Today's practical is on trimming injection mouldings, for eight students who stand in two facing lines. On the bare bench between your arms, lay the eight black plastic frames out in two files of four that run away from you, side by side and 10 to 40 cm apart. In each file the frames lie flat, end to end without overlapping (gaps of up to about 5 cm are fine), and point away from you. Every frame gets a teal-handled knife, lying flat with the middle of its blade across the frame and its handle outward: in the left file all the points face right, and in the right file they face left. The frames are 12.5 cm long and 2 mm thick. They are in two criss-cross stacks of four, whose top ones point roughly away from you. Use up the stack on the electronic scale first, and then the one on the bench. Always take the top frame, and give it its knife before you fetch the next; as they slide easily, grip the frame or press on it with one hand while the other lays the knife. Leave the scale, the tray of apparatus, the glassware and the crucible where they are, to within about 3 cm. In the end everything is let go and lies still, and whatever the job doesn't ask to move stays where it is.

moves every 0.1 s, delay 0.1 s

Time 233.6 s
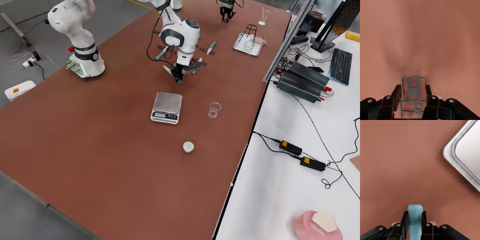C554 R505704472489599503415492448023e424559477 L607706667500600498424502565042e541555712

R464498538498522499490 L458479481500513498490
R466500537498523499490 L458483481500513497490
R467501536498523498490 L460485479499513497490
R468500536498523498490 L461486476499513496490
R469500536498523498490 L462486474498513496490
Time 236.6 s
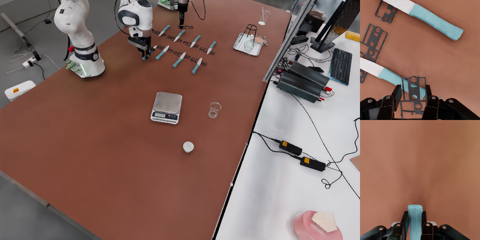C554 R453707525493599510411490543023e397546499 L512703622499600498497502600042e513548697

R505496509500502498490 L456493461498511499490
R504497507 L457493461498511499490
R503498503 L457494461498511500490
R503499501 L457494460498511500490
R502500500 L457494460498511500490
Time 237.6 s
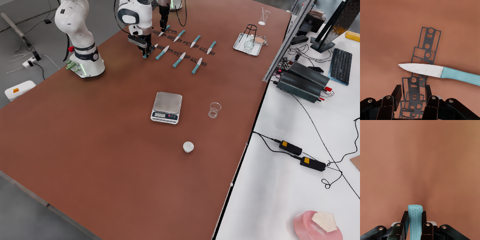C554 R454706528496599510411492545023e396545499 L479702605498600499525502597042e514555683

L457498459498511500490
L457500459497510500490
L457502459497510500490
L457505460497510500490
L459507461498508499490
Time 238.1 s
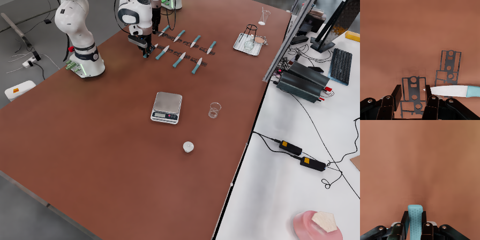C554 R454706528496599510411492545022e396545499 L463703596498600499538502592042e513561674

L463508463498507499490
L471507467498504499490
L477507469497502500490
L482506471497500499490
L486504474497500499490
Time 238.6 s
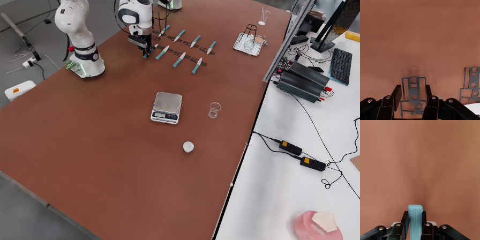C554 R454706528496599510411492545022e396545499 L451707590497600500545501589042e510569665

L487503476497500499490
L488501477496500499490
L489500478496499499490
L490500479496499499490
L491500479496499498490
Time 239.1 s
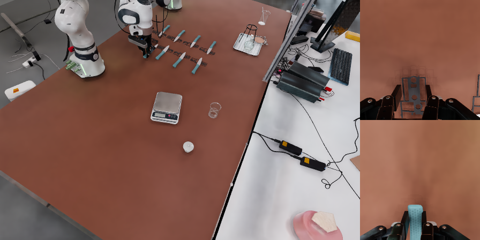C554 R454706528496599510411491545022e396545499 L447710588497600500546501589042e508573661

L493498481497500498490
L494498482497500498490
L494497482497500499490
L496497482496499499490
L497496483496499499490
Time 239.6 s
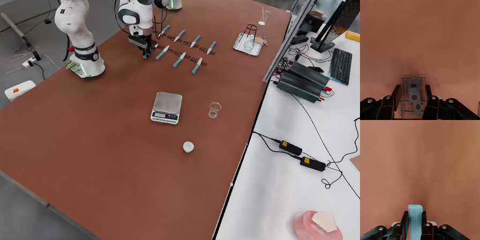C554 R454706528495599510411491545022e397545499 L445711586497600500546501589042e507574660

L498495484496499499490
L498495484496500499490
L498494484496500499490
L498494484496500499490
L498495487497499499490
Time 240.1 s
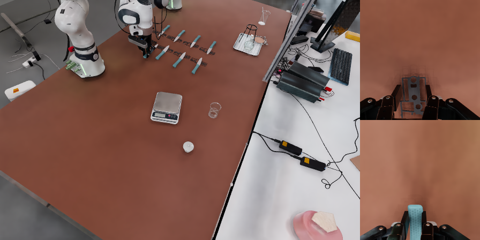C554 R454706528495599510411491545022e397545499 L445711585497600499545502589042e507575659

L498497491
L499499496
hold
hold
L501501501
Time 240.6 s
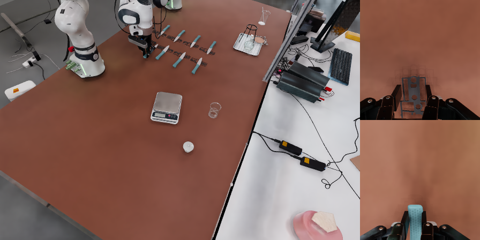C554 R454706528495599510411491545022e397545499 L444710582498600497545504589042e505575659

hold
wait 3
R497500504 L501503500500501500490
R494501509 L502506500
R488502519 L502509500500502500490
R482503529 L502510499
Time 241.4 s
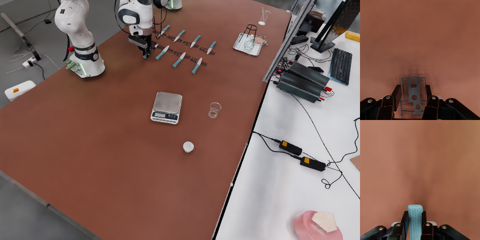C554 R454706528495599510411491545022e396546500 L445711582499600497545503589042e506576659

R477505537 L501509498
R475506541 L500507498
R481506531 L498504498
R484507528500503498490 L498502498
R486507525500503498490 L497501498
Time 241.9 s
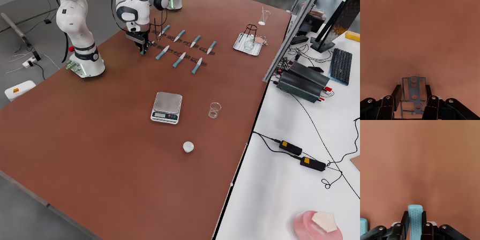C554 R447707539494599510410490543022e396546502 L446713582499600498545502589042e506577658

R486508524500503498490 L497501498
R488507520500503498490 L498501498
R492509517500503498490 L498501498
R495510515500502498490 L498501498
R496511514 L498501499
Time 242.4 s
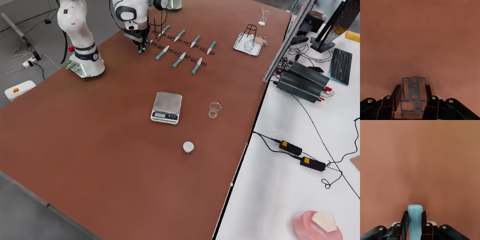C554 R444709545494599509410491543022e397546504 L445713582499600498546502589042e506577658

R497512514
R498512514501503499490
R499512514501503499490
R499512514501503499490
R499509512501503499490
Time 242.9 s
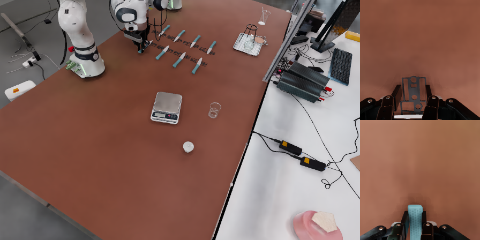C554 R443711547495600508410492543022e401548505 L445713582498600497546503589042e506577658

R499507510501503499490
R499505508501502499490
R498504507
R498504507
R498504506
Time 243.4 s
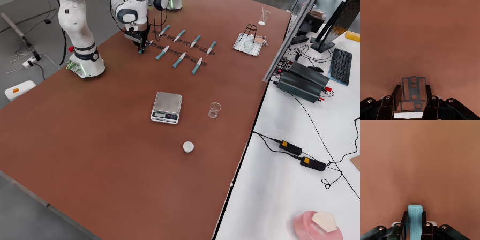C554 R443712548495599509410491543022e403549506 L445713582498600497546503589042e506577658

R498504506
R498503504
R499502502
hold
hold
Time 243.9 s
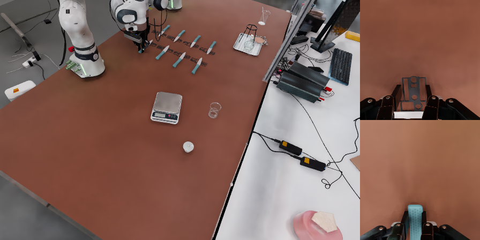C554 R443713550496599509411492545022e404549507 L445713582498600497546503589042e506577658

R499499499500500500524
R499496499500500500524
R499496499500500500523
R500495500501500500515
R500495500501500500506
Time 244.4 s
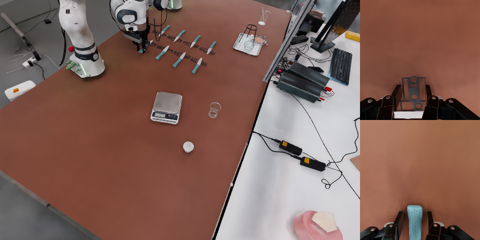C554 R443713550496599509411492545043e405549507 L445713582498600497546503589042e506577658

R500495499
R501495498
R502495498
R502496497
R502496497
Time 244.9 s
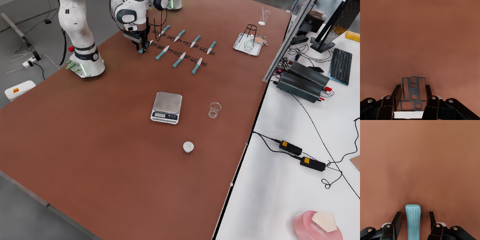C554 R442713550495599510412491546046e404549507 L445713582498600497546503589042e506577658

R501496498
R500496498
R500497499
R499497499
R498499498
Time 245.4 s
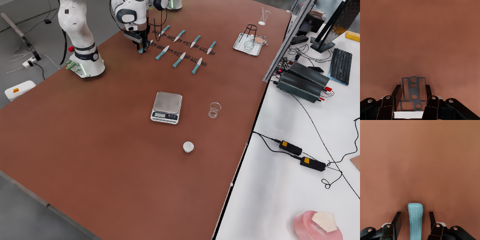C554 R443712550496599511411491545046e404549506 L445713582498600497546503589042e506577658

R497499498
R497500498
R498500498
hold
hold
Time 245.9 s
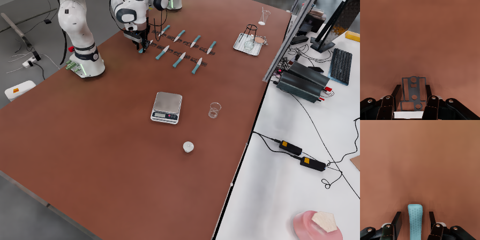C554 R443712550496599510411491545046e403549506 L445713582498600497546503589042e506577658

hold
hold
R500497501 L501497501500501500524
R500493501 L501493501500501500524
R501484501 L501483501500500500524
R502475500 L502473500500500500517
